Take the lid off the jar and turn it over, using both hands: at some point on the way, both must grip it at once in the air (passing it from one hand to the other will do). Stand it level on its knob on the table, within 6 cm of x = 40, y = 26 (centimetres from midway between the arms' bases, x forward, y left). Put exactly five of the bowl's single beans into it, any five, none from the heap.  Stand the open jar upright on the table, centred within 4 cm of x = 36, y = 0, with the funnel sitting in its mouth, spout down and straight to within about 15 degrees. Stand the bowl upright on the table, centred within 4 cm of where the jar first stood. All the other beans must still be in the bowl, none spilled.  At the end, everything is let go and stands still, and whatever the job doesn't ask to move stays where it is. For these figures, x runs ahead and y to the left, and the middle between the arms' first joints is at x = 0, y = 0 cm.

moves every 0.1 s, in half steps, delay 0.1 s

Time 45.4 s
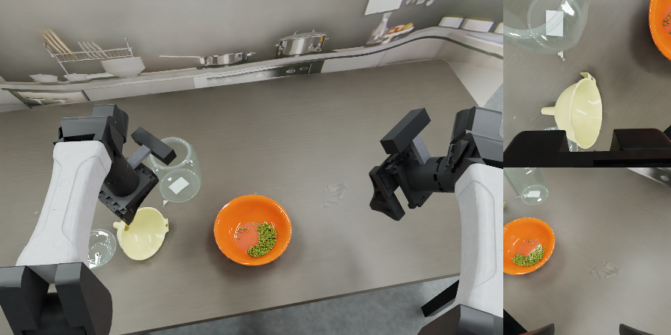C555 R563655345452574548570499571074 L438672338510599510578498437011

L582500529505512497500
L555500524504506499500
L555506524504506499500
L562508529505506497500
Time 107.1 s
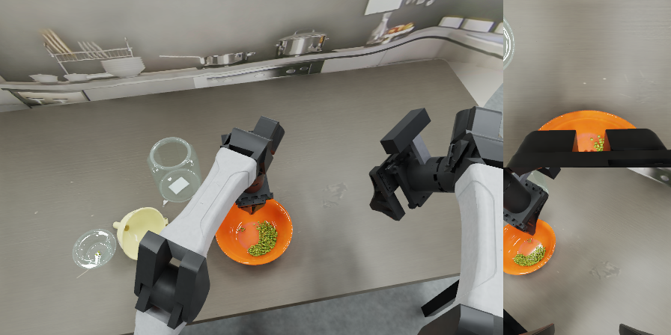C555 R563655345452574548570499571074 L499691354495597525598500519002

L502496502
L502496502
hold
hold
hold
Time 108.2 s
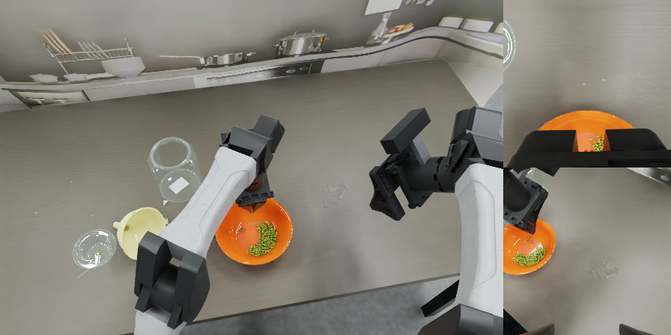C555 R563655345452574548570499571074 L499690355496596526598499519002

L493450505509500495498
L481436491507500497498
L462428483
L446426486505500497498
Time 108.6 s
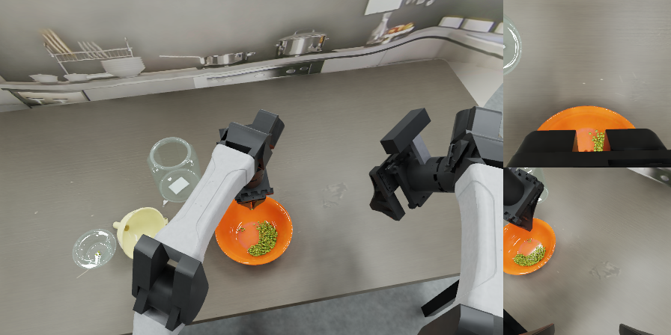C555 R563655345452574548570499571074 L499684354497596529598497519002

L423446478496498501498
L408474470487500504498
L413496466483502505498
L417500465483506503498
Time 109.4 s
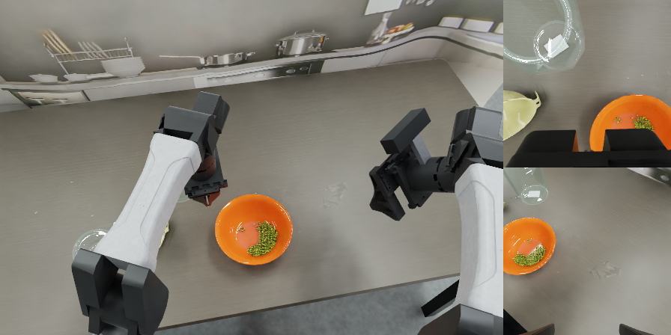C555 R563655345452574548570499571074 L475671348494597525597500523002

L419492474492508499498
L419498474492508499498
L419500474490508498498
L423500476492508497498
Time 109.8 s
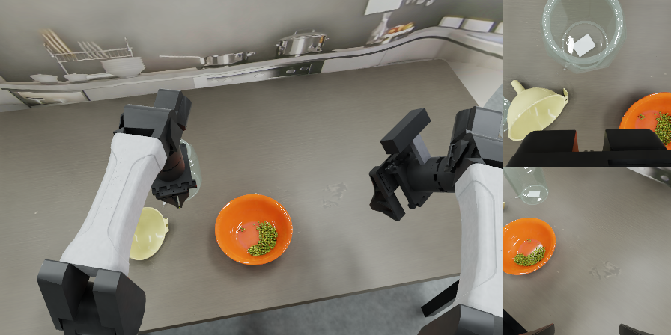C555 R563655345452574548570499571074 L461667345494597523597500524002

L420508472491508496498
L418512467489510496498
L422514468488510498498
L420522468488510498498
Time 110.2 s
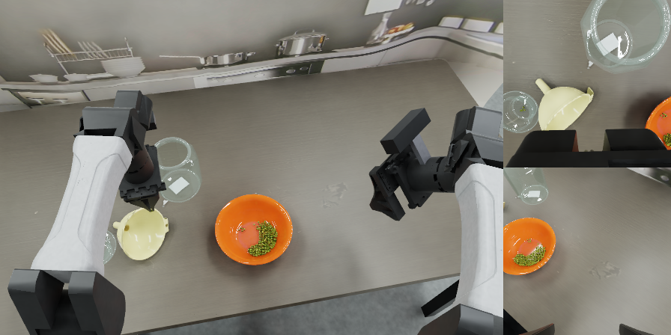C555 R563655345452574548570499571074 L447667342495598520597501524002

L423530464487510496498
L421534464487510496498
L445528476493510495498
L447532480495510495498
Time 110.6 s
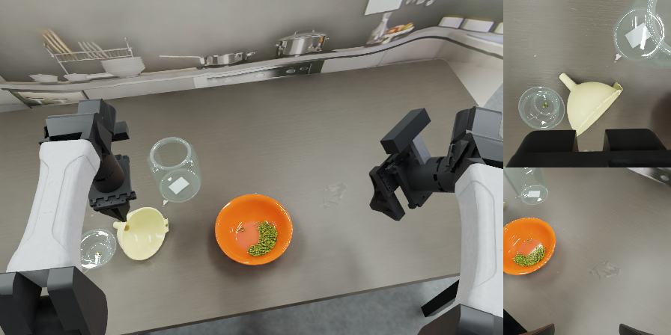C555 R563655345452574548570499571074 L434670337495599514597501524002

L444538482497512495498
L431546478497510495498
L443538478494508497498
L449544481496510497498
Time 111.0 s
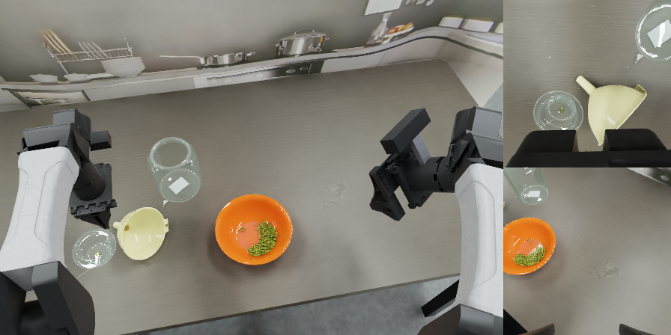C555 R563655345452574548570499571074 L424675336496599514597501523002

L453548490500510498498
L452556485499508496498
L462544483497508495498
L474544485497508495498
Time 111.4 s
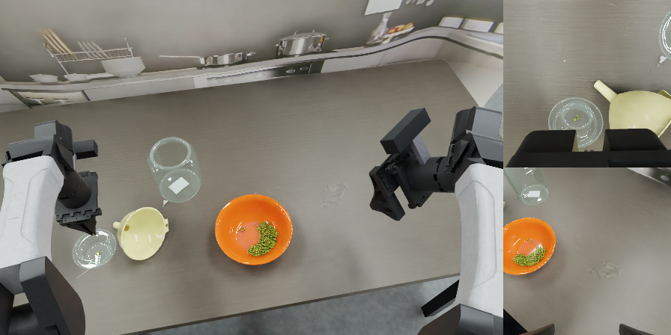C555 R563655345452574548570499571074 L416681335495599515598501521002

L486546489497508495498
L490548488495506495498
L490544486495504495498
L492538488495504495498
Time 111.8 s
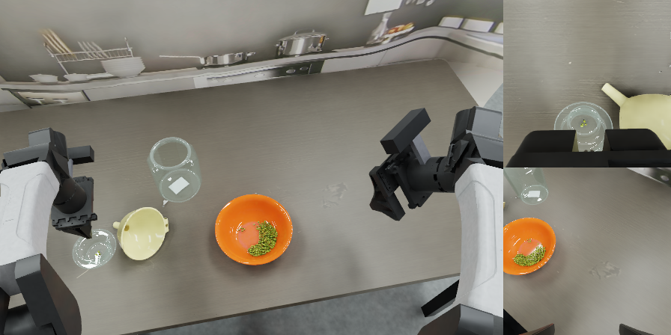C555 R563655345452574548570499571074 L413684335495598517598501520002

L494540487495504495498
L494540487495504495498
L495544485493502495498
L495542485493502495498
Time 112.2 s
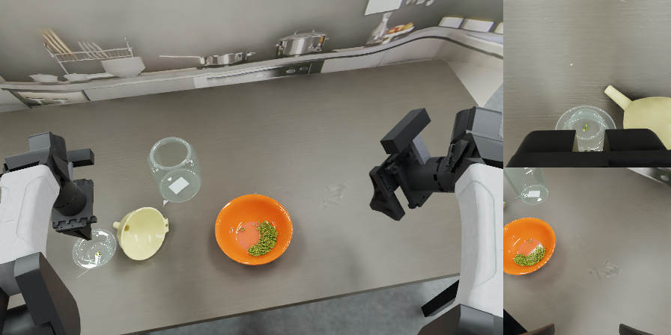C555 R563655345452574548570499571074 L413687335495598517598501519002

L496538487493502495498
L498536486493504495498
L498534486493504495498
L498532486493504495498
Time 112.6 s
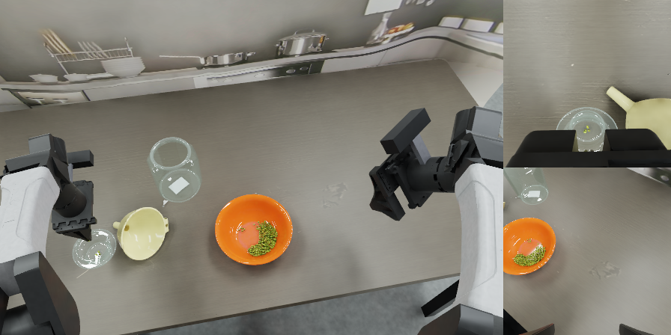C555 R563655345452574548570499571074 L412688335495598518598501519002

L498530486493502495498
L498530486493502495498
L498526487493502495498
L499520494494502497498
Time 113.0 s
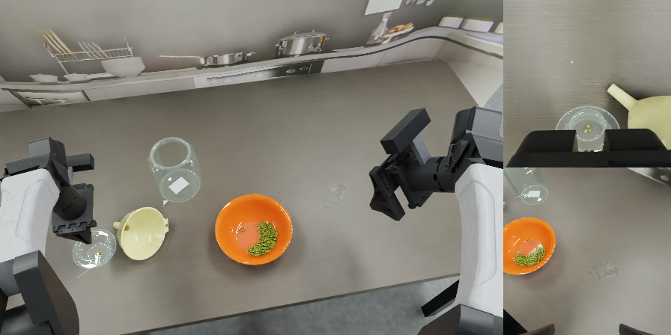C555 R563655345452574548570499571074 L412690334496599516598501519002

L501516496
L502514498
L502510498
L500504500
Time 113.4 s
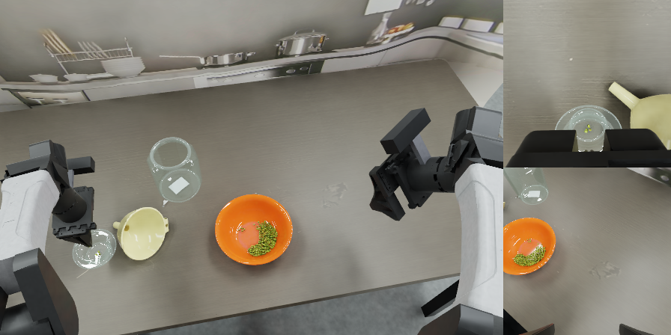C555 R563655345452574548570499571074 L412691334498599515598500518002

hold
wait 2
L502508500
L502516502
L502516500
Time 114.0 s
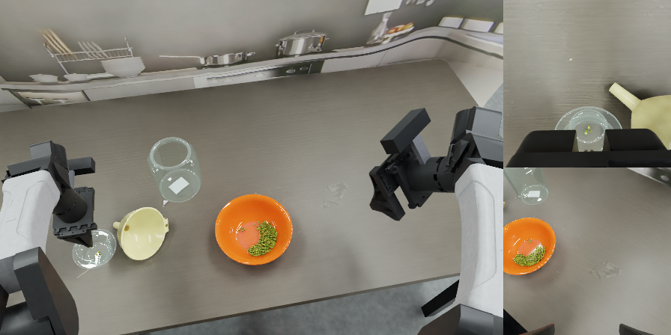C555 R563655345452574548570499571074 L412692334498599515598500518002

L504516499
L504516499
L504518499
L504516499
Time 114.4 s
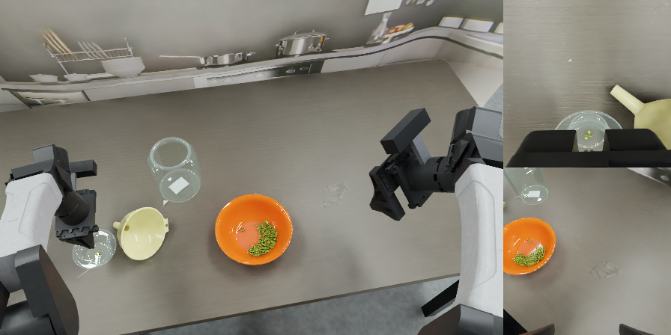C555 R563655345452574548570499571074 L412695334497599515598500518002

L504516499
L504516501
L504512499
L504506499
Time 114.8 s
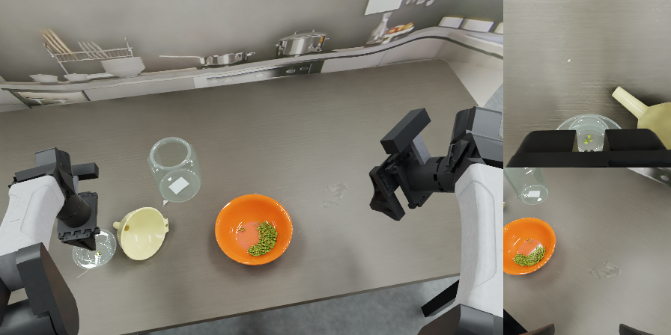C555 R563655345452574548570499571074 L412697334498599515598500518002

L506502499
L504502501
L504502501
L504502501
L504500501
R494510499496500501460 L502500500500500500520
R489518496491502505460 L502500500500500500520
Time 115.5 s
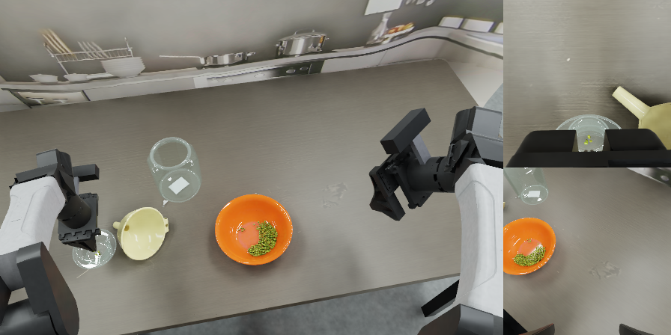C555 R563655345452574548570499571066 L412698334498599514598500518004

R476534496484508509476 L500500500500498500516
R462550495477512516500
R448560497470520523506 L496482509506498501500
R440562497465526526500 L492466521509500504500
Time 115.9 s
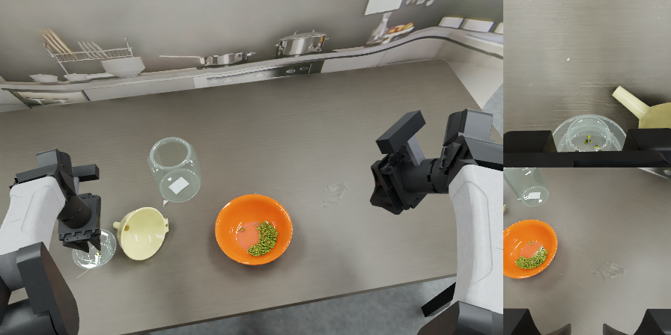C555 R560659346451574546572505569035 L412698334498599514598500518022

R437560499463530528500 L491438529513500504500
R436556497463530528500 L487410536517500507500
R450544495468526523500 L486414536517500507500
R448542497467528525500 L495414507510508502500
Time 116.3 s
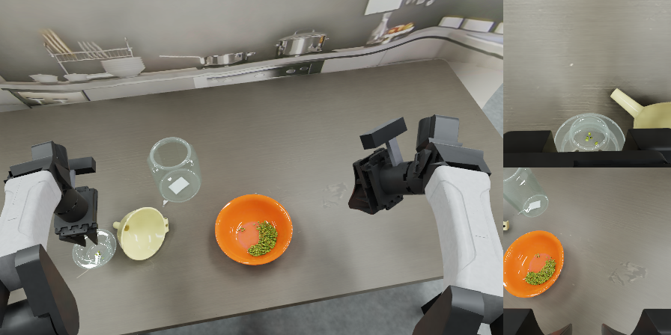C555 R551666347447574542578522559033 L411692336497599517598500518022

R443544502469530527500 L504412476498516498500
R449540499471526523500 L506422477500518498500
R440544497465528528500 L496432499514530500500
R432544504466532533500 L491442505520538500500
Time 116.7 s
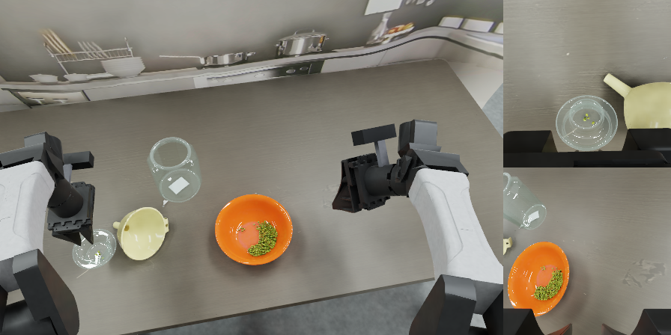C555 R545671349445572542582536545033 L412686332500599511599498513022

R422550505463534536500 L489442502522546500500
R421550498459536537500 L488442500524550500500
R443536492465526528500 L490448498522538502500
R449536489472520521500 L492456497520536502500
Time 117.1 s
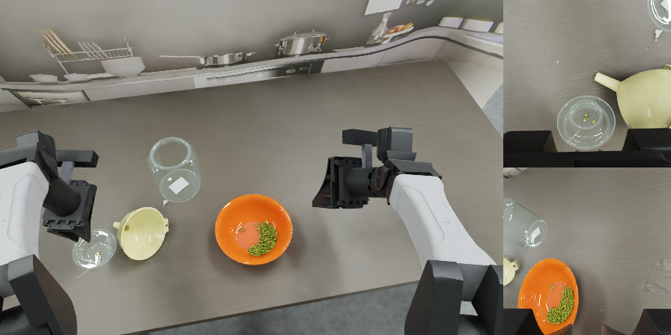C555 R535678352442569543581551528033 L412683333505599516600496493022

R455536490481514517500 L492462497518534501500
R453540488481510513500 L491462496516532501500
R464536486482506511500 L490460498516526501500
R472534487486504508500 L491458496518528501500
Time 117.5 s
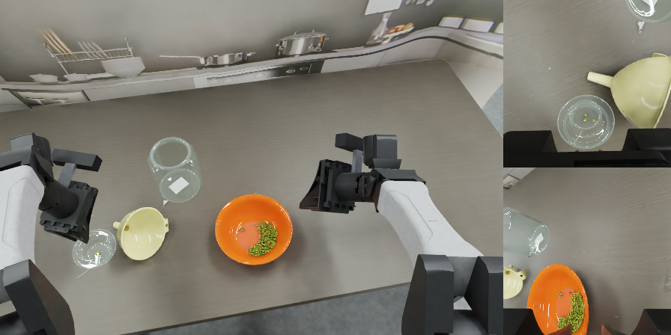C555 R529681352439567543579559520033 L411682332510598519597494478022

R478534488489504504500 L493456495518530501500
R478532486489502502500 L493456495520532502500
R482528487489502502500 L494458497518524503500
R490524488492502501500 L492458497518530501500
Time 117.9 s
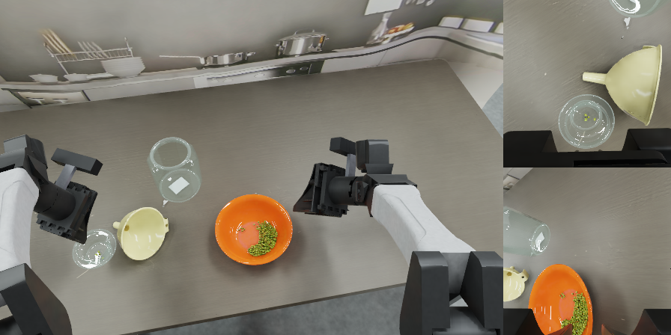C555 R526684352438567542578561518033 L410682332514597521594494466022

R494520491492502501500 L491458496520538502500
R494520491492500499500 L489456494522546500500
R494518491494500499500 L492456490522550500500
R494518491494500499500 L493456493522546502500
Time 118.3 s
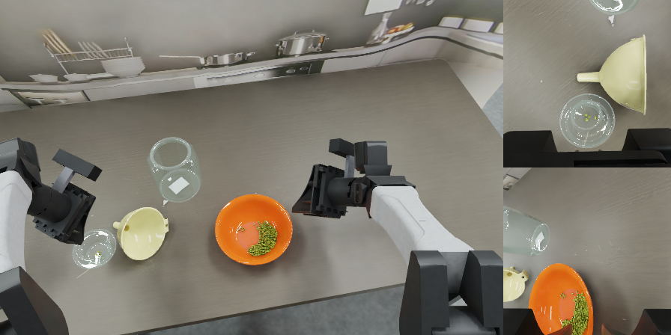C555 R526684352438567542577561517033 L409681331520595523587494450022

R495514493 L495458495520544502500
R499510496 L497458495518536501500
R500504498 L494458497518530501500
L493460503518520503500
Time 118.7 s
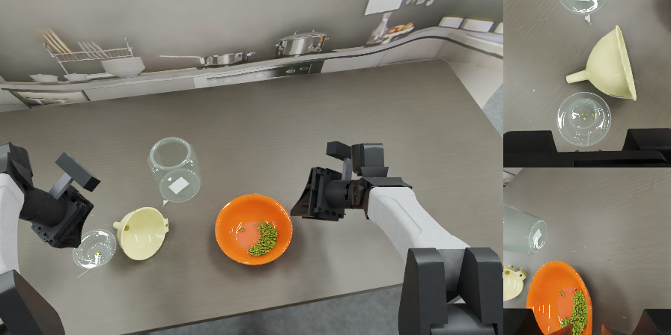C555 R525686351438568540578561515033 L409680330527594522575494434022

L493460503515512505500
L495460503513506504500
L496460501513504504500
L496460501513502504500
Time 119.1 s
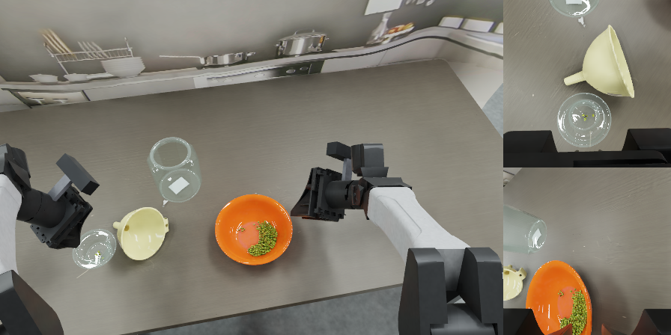C555 R525686351439568540578561515033 L409680330528593523571495430022

L496464501511502504500
L496474499508500503500
L498490502
hold
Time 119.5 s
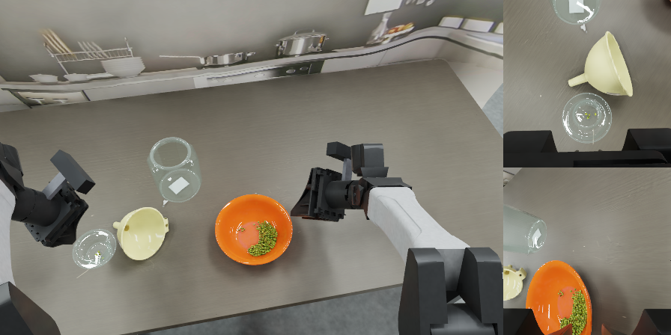C555 R525686351439568540578561515033 L408675330527592527571500429022

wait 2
R492512499
R485522495
R479532494
R479532494
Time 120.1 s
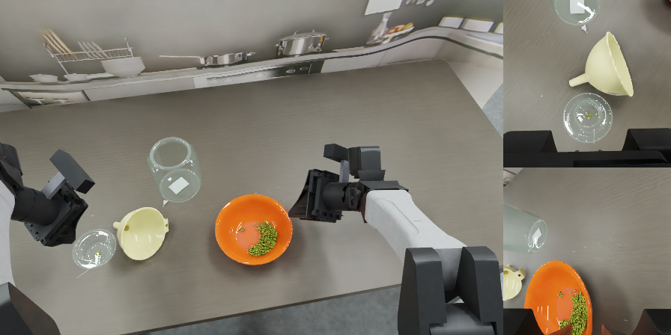C555 R523688351438567541577561517033 L408675330527592528571500429022

R482530497
R486524500
R492516501
R494514499
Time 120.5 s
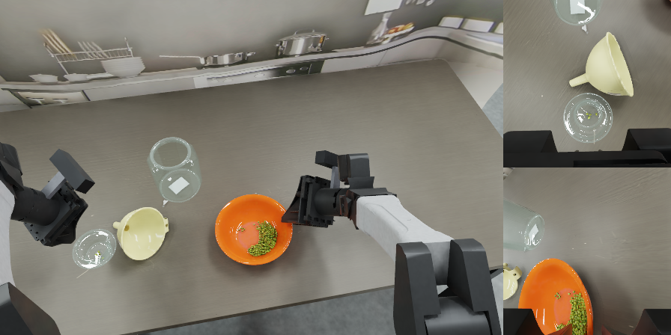C555 R520693350438568540577561517033 L408675331527592528571501429022

R494512499
R492516499
R490516500
R492516499
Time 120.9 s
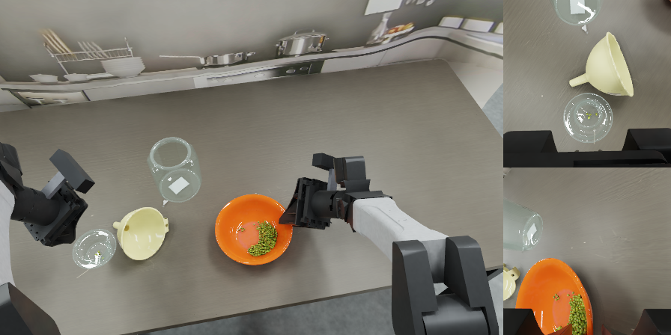C555 R519695350438567540577561516033 L408675331527592528571501429022

R496510499
R500506500
hold
hold
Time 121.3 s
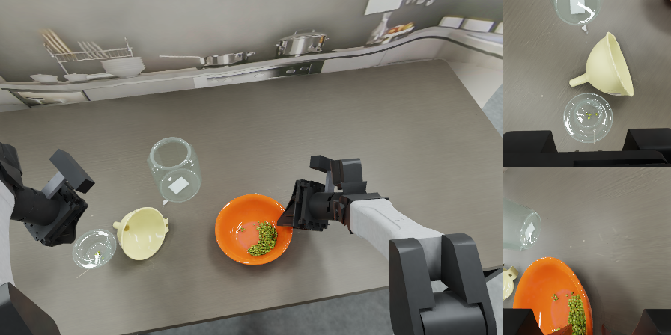C555 R518696350439568540578561516033 L408675331527592528571501429022

hold
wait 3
R500500500500500500467
R500500500500500500467
R500500500500500500482
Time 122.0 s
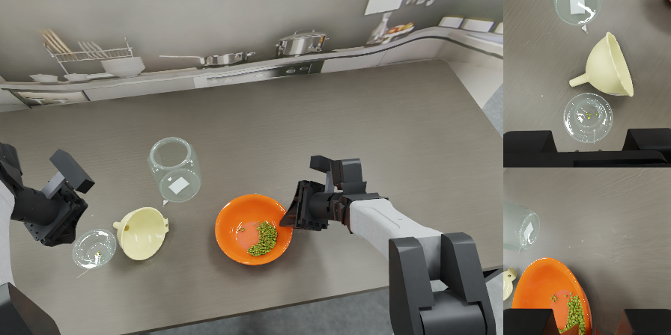C555 R518697350439568540578561515011 L408675331527592528571501429022

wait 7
R499480508504500503496
R499464516510500502496
R499436528514500502496
R499410538516500503496
R503410565514500502496
